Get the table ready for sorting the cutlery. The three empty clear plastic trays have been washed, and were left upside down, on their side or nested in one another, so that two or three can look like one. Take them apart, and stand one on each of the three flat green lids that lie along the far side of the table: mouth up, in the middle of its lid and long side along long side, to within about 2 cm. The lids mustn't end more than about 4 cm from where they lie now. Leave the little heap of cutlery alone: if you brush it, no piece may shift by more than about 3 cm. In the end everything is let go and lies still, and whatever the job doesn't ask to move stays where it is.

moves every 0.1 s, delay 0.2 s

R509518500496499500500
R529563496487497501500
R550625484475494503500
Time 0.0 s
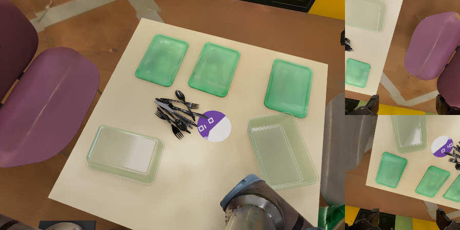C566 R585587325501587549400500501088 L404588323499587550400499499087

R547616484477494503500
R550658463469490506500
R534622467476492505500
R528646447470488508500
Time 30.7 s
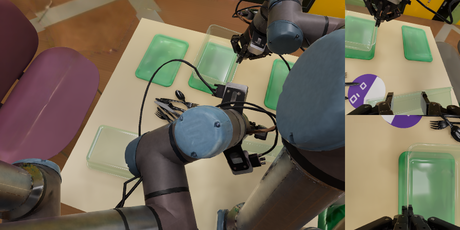C566 R555674380484599506409483537003 L542644306547580537585471456045

R500515500 L493489500509516507500
R500513500 L491488500510518508500
R500510500 L490488500511519509500
R500507500 L488487501513522510500
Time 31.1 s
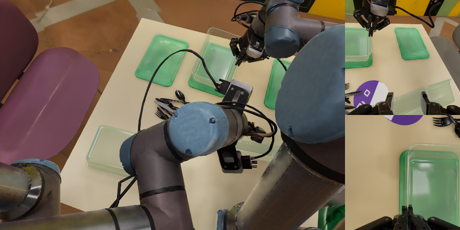C566 R555677380484599506409483537003 L541642306547580537580479444045

R500505500 L487486501514524511500
R500503500500500500530 L485486501515526512500
R500502499500500500530 L484486501515526512500
R500501499500500500530 L483487501516527512500
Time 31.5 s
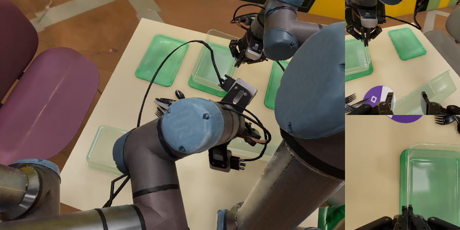C566 R555679381484598506409483537003 L538638306547580537568494427045

R500501499500500500530 L483487502516527512500
R501494500500500500520 L484489502514524511500
R502488500500500500506 L485490502512521510500
R503483499500500500505 L487492501510518509500
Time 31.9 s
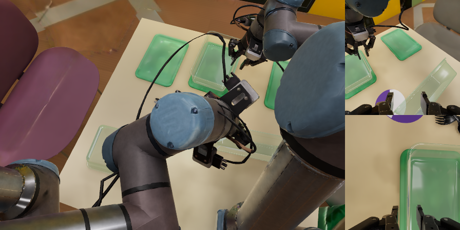C566 R555680380484598506409483537032 L534635307547580537550510414045

R504480500500500500505 L489494501509515507500
R504479500500500500505 L490495501508513506500
R504480500500500500505 L491495501507512505500
R503481500500500500505 L491496501506511505500
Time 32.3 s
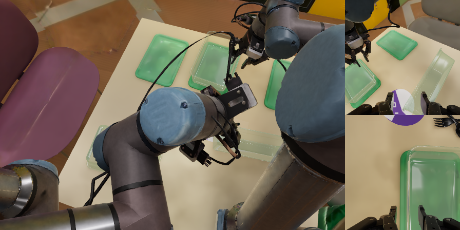C566 R555677380484599506409483537037 L531633307547580537536521409045

R503483500501500500505 L492496501506510504500
R503484500 L493497501505509504500
R503485501 L493497501505508504500
R502487501 L495497501504506503500
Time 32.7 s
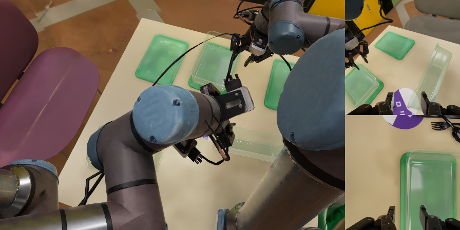C566 R556673380484599506409483537042 L529633307547580537527527407045

R502488501500500500505 L495498501503505503500
R502489501500500500505 L495498501503505502500
R502490501500500500505 L495498501503505502500
R502490501500500500505 L496498501503505502500
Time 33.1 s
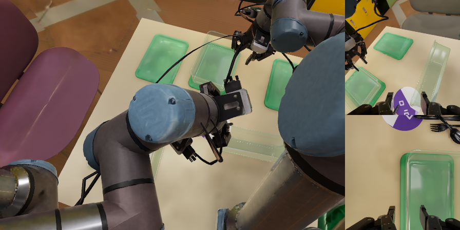C566 R556671380484598506409483537042 L528632307547580537522530407045

R501491501 L496498500502504502500
R501491501 L496498500502504502500
R501492501 L497499500502503502500
R501492501 L497499500502503501500
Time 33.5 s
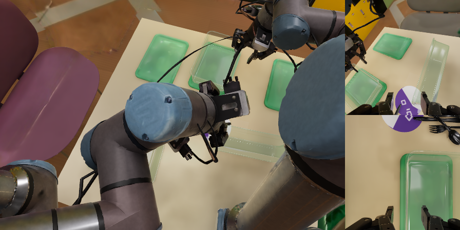C566 R556669380484598505409483537047 L527632307547580537517533407045

R501492501 L497499501502503501500
R501493501 L497499501502503501500
R501493501 L497498501502503501500
R501493501 L498498501502503501500
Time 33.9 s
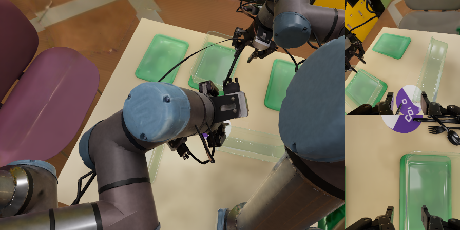C566 R556667380484598505409483537047 L527632308547581537514534407045

R501493501 L498498500501503501500
R502493501 L498499500501503501500
R502493500 L497499500501503501500
R502493500 L497499500502502501500
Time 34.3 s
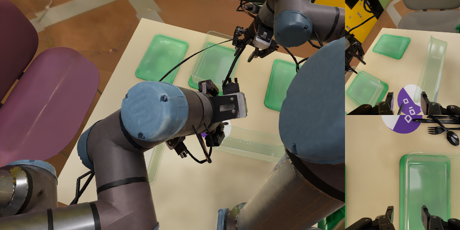C566 R556666380484598505409483537047 L526631308547580537512536407045

R501493500 L498499500
R501494501
R501495501
R501496501
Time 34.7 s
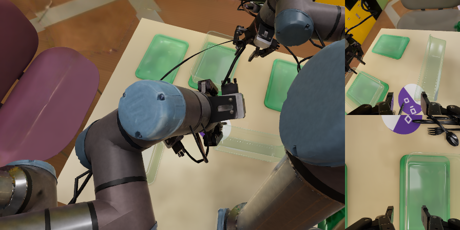C566 R557666379484598505409483537047 L525631308547580537510537408045

R501497501
R501497501
R501497501
R500498501
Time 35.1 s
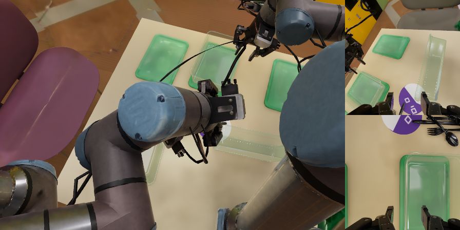C566 R557665379484598505409483537047 L525631308547580537509537408045

hold
hold
hold
L498501502500501501500
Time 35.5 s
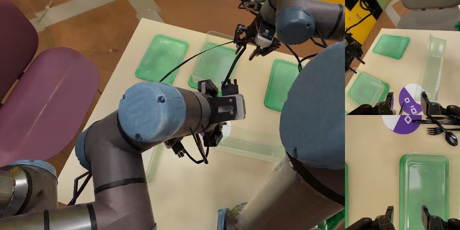C566 R557664380484598506409483537047 L525631308547580537510537408045

L492505506500502502500
L482511513500503503500
L470518520500504505500
L457527527500505507500
L444533532500507508500
L432539536499508509500
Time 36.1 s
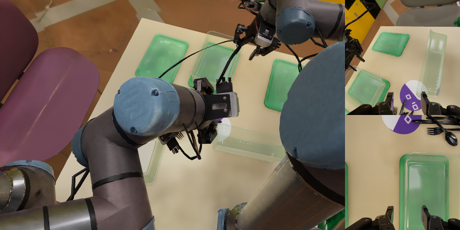C566 R557664380484598506409483537047 L521634311545582536506537407045

L420544536499509509500
L410547535498510509500
L401549530498511508500
L395549524498512506500
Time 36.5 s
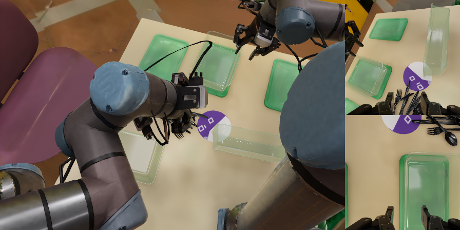C566 R557664380484598506409483537047 L504643320541585533497537407045

L391548516499513504500
L390547508499514502500
L391544499500514501500
L394541491501513499500
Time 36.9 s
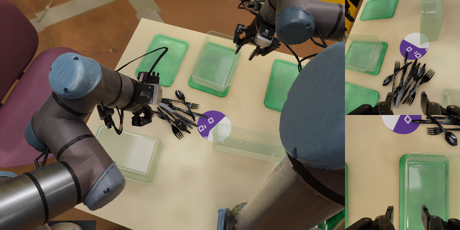C566 R557664380484598506409483537047 L479655325540588527486535407045

L400536483502512497500
L407532477504511495500
L415527472505511494500
L424523468507510494500
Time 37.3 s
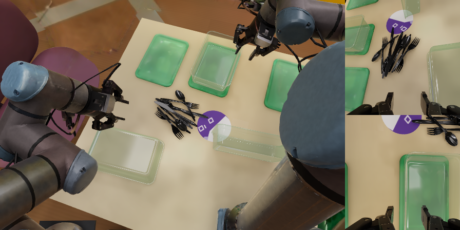C566 R557665380484598506409483537047 L453665323543587523476536410045

L433519467508508494500
L443515467509507494500
L453511470509506494500
L462508473508505495500
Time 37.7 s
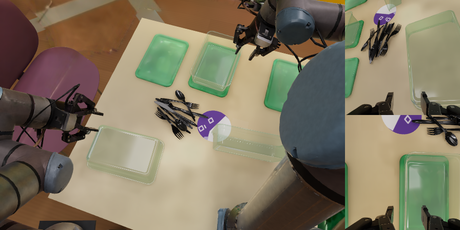C566 R557665380484598506409483537047 L435670316549584524471542414045

L471506478507503496500
L480504484505502497500
L488502490503501498500
L493501494
